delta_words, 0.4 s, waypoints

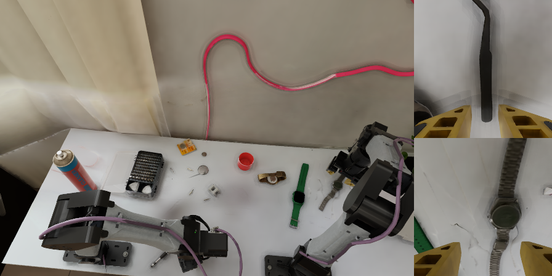R 482 812 359, 1 100 2, 80 0 -61, 48. L -37 860 115, -2 100 -1, 35 0 -94, 22. Camera 878, 2 85 53, 100 -2 0

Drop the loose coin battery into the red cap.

R left 60 up 16 away 12 tipaway 4 ccw 12 tipleft 2 open 1 L left 12 up 63 away 13 tipright 1 open 38
